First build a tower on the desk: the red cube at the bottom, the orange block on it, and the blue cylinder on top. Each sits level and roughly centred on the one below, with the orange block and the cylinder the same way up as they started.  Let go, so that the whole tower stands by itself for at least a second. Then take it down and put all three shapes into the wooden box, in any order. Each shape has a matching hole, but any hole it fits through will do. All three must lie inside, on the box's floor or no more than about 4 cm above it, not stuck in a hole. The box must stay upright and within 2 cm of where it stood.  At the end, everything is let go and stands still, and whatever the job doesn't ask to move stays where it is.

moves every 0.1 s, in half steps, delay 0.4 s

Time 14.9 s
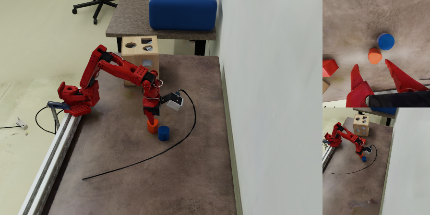C543 R492672421503600498489498401056

R507506493
R514510488498500498500
R509518493
R502520502500498500500
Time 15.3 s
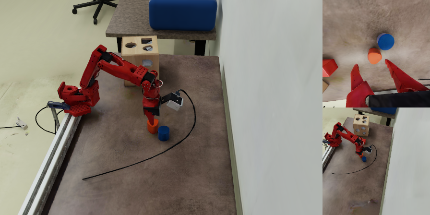C543 R492672421502600498489498401056

R497518506
R497518508501496504500
R499514508
R497514508
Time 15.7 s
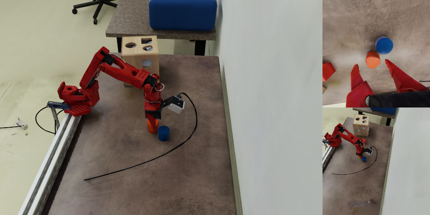C543 R493675420504600497489497401056

R499510508500496500491
R499510510500496502491
R501508508500496502469
R499504508500498502473
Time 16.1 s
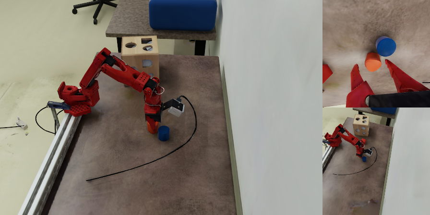C543 R493678420503600498490498401055

R501500504500498500483
R501500504500498500488
R499502504500498500488
R501500504500498500488
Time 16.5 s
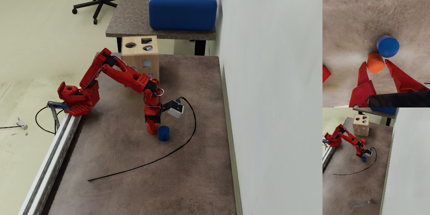C543 R492679420503600498491498400036

R501500504
hold
hold
hold
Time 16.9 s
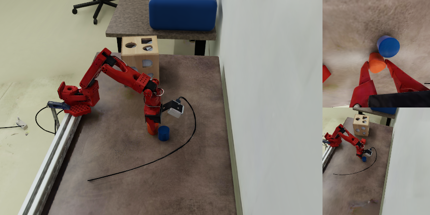C543 R492679420503600498491498400036

R503482510500502500490
R506462519
R503464537500506500490
R501468551500508498490
R498470556
R495472554502506502490
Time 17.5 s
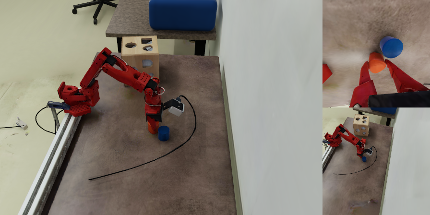C543 R492678423500600499494499400036

R494470556500508500490
R492468555500506500490
R487468551500506500490
R488472545500506500490
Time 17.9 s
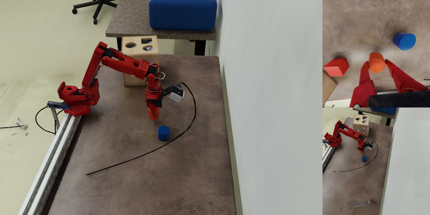C543 R493672435501600499491499400036

R490478531
R491484523
R491486523500506498490
R489486521
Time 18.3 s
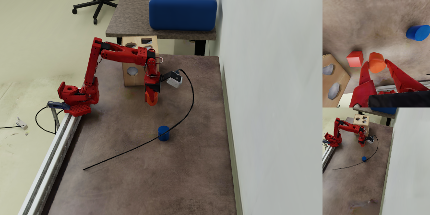C543 R491667447500600499489499401036

R492488515
R494490511
R495492507
R497498506
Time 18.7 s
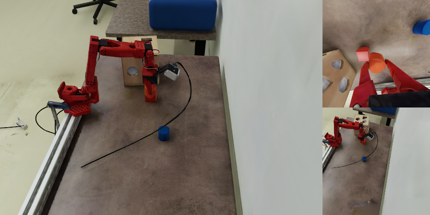C543 R489665452500600499488499401036

R499504504
R499508504500502500490
R500506502
hold
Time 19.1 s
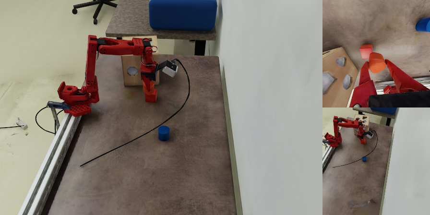C543 R488664454500600499488499401036

hold
hold
hold
hold
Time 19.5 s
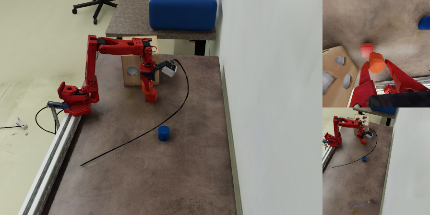C543 R487665455499600499489499401036

R510500514501496496490
R519502527501490494490
R518504531501488494490
R515502522501492494490
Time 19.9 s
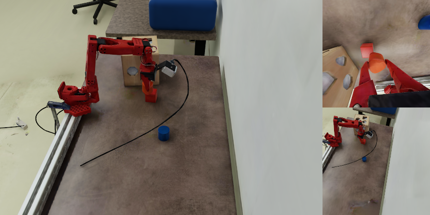C543 R487665455499600499488499401036

R510502515501494496490
R503508508500498500490
R500512502
R498516500500500502490
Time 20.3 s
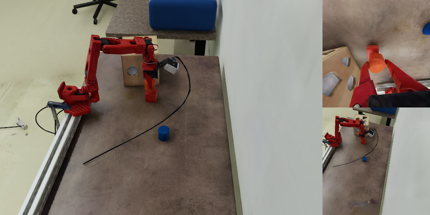C543 R490666459502600500495500400036

R496514499499500504490
R496512499
R498508500
R498508500
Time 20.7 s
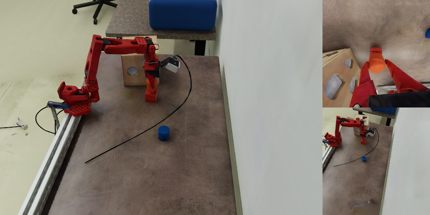C543 R491667460504600500495501400036

R498506500500500500514
R498504500500500502514
R498502500500500502511
hold
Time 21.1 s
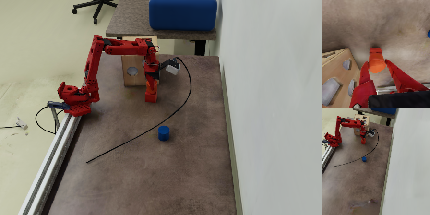C543 R491669460503600500495500400036

hold
hold
hold
hold
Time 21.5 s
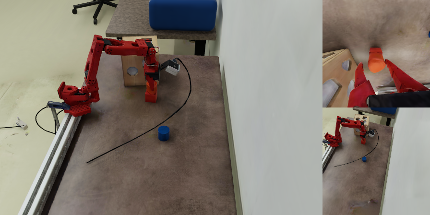C543 R491669460503600500495500400048

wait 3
R499494492500502500509
R500484482500508500509
R504464484500506498506
R509444491501502494500
R526464471501506492500
R535494448501514494500
R533508438501516496500
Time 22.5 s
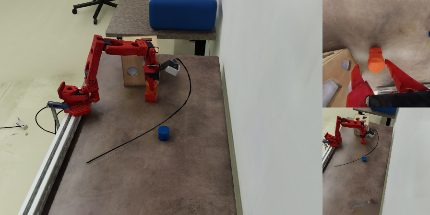C543 R489668459499600499494499400056

R528514439500514498500
R525510437499516496500
R519510434498516498500
R515508433498514500500
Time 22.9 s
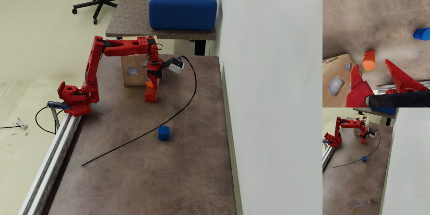C543 R495663451505600500484500401056

R511508433498514500500
R507506432498514500500
R505506432498514498500
R501506434498514498500
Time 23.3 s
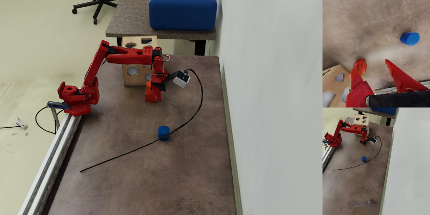C543 R500666437507600498471500404056

R498506441498512500500
R498504457500508500500
R497506465500504500500
R494506469500504500500
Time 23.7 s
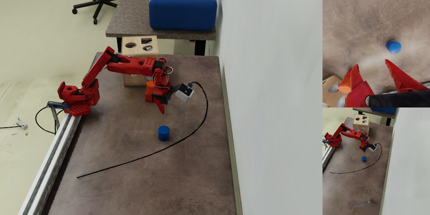C543 R502667424508600496461500408056

R494506471
R495504475500502500500
R495504479500504500500
R494504481
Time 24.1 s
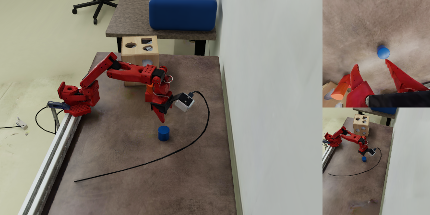C543 R501668418508600496456500410056

R496506485
R498510488500502498500
R497512490
R497508492
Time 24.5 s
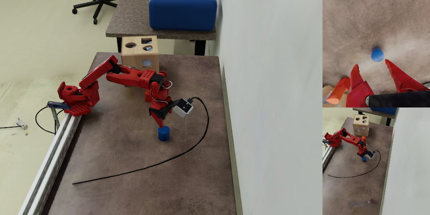C543 R501669414508600495454499411056

R497502494
R499500494
R499498494
R499498494
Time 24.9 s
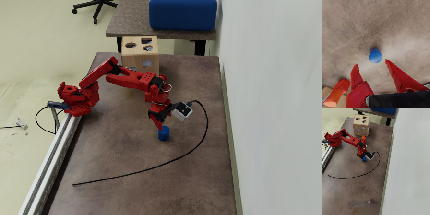C543 R500671413507600495453499412056

R499500496
hold
hold
hold
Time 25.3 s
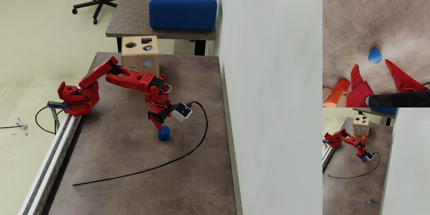C543 R500671413507600495453499412056

hold
R499512496500502500500
R495526493
R495518495
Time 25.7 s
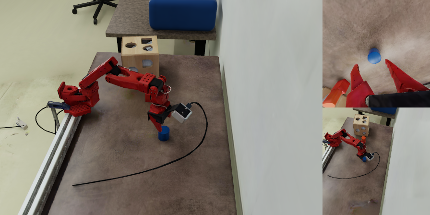C543 R500671413507600495453499412056

R497516504
R503516506500498500500
R501518506
R501518508502498502500
R501518508
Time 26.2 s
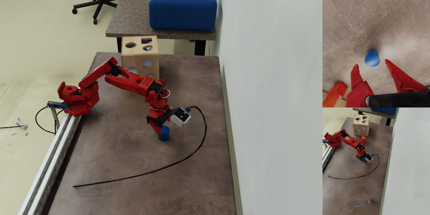C543 R499675412508600495452499412056

R501512506
R501510508500496502491
R503510510500496502491
R503508510500496502469
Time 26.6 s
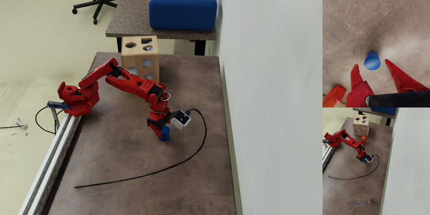C543 R499678411507600495452499412056

R501506508500498502473
R501502504500498500483
R501502504500498500488
R501502504500500500488
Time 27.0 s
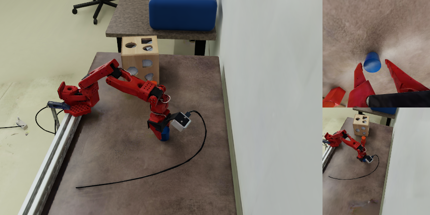C543 R499679412507600495453499412038

R501502504500500500488
hold
hold
hold
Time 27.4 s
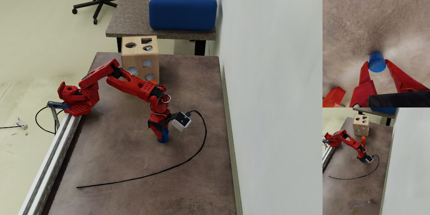C543 R500679412507600495453499412036

hold
R499482510500496502490
R499466520500492502490
R503464539500484500490
R506460547499478496490
R499464554500476498490
R492466555500476500490
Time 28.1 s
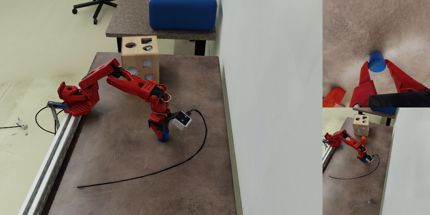C543 R500678415506600496456499410036

R492466555500476500490
R491464553500474500490
R489464551500474498490
R487464551500476498490
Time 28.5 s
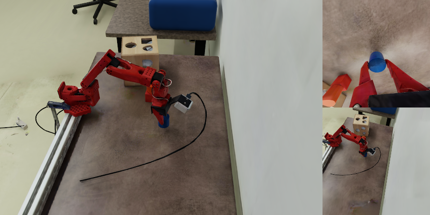C543 R500672426507600497471499404036

R483464550500476500490
R481462550500474498490
R478464545500474498490
R479468537500478500490
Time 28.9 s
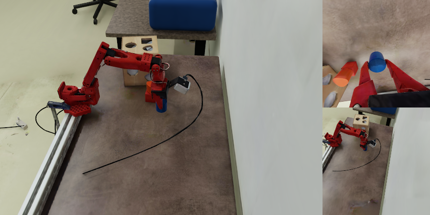C543 R498666437507600498489499401036

R484476526500484500490
R487480522500486498490
R487482520500488498490
R488484516500488498490
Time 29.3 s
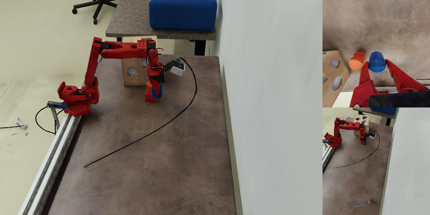C543 R494660447507600500506499400036

R490488513500492500490
R490488511500492498490
R493488509500492498490
R495490505
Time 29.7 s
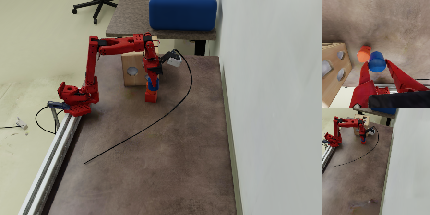C543 R492657452508600500515499401036

R499498506
R503502506501496496490
R501504506
hold
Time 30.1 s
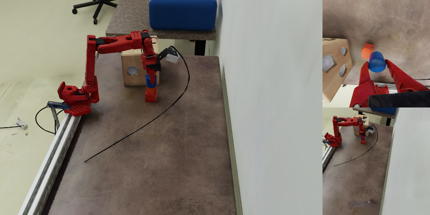C543 R490657454507600501520499402036

R502496500
R502494498
R502494500
R502496500
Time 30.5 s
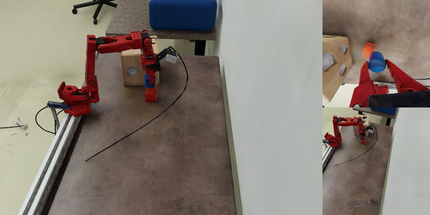C543 R489658455506600500522499402036

R502496498
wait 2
R502502514500492500490
R504506527500488500490
R504508531500486500490
R503510523499490504490
R504506517500492502490
R501510506
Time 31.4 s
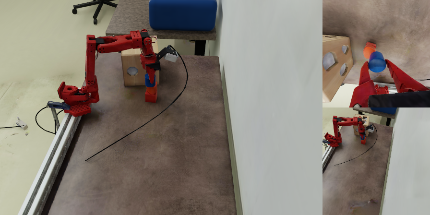C543 R490657458508600501527499404036

R500516500
R498518500
R498518500
R498516500
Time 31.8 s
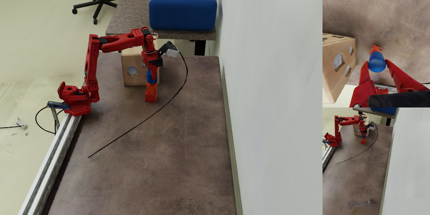C543 R491658461509600502531499405036

R498512500
R500508500499500504514
R500506500499500504514
R498506500500500502511
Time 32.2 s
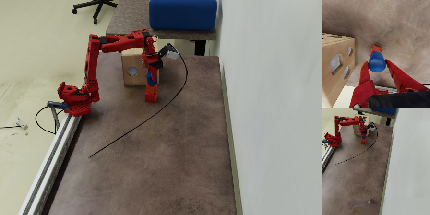C543 R491660461509600502531499405036

R498504500
hold
hold
hold
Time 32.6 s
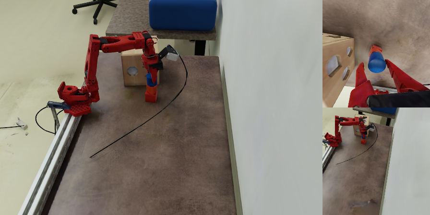C543 R491661461508600502531499405048

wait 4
R505492493500504500508
R508482483500508498508
R506482487503510492506
R501484492504510488500
R501480494506510483500
R503474494509508479500
